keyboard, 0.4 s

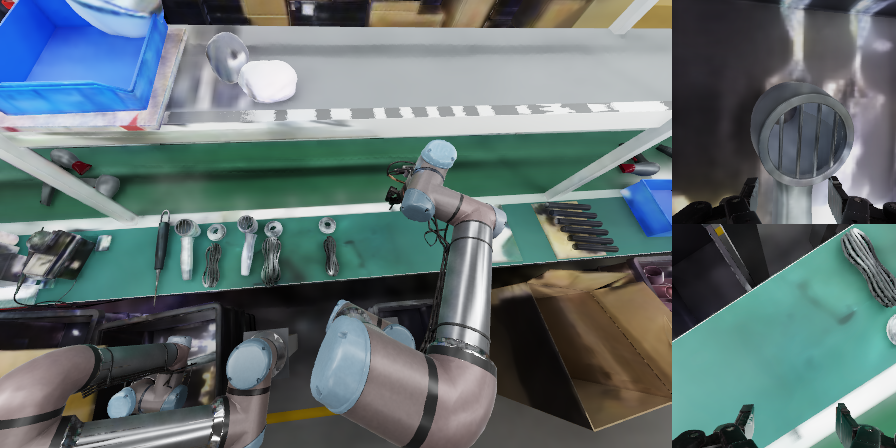R 272 742 377, 0 100 1, -88 0 47, 69. L -586 1211 -157, 4 98 19, -21 -18 96, 60. Camera 988, 5 92 40, 100 -6 0

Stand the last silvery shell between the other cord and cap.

L> f1
